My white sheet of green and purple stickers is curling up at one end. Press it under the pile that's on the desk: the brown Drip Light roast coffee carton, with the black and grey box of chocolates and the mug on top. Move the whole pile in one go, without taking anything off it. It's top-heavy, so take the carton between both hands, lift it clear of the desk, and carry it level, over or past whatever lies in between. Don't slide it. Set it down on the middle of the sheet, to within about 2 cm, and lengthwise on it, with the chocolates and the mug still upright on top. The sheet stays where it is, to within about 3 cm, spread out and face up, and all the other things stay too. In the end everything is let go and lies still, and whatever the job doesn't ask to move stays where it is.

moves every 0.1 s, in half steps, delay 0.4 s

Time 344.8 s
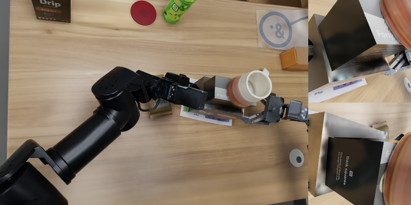C570 R626674287424560526517480596074e670602198 L588673295585551510486541410004e486624227

R497502490501500506500 L501502488498502500500
R503502488 L493504489498502502500e483494508
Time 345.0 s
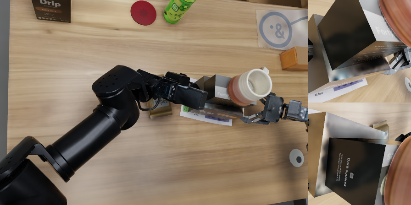C570 R626674288424559526517479596074e670603199 L588673295585551510485542411004e485624228

R507500489 L489500491e479492508
R511496493 L487498495
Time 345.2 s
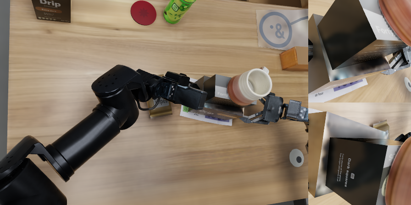C570 R626675288424559526517479596074e670603199 L588673295586551510485543411004e485624228

R514494497 L488494503
R512496499 L488496503
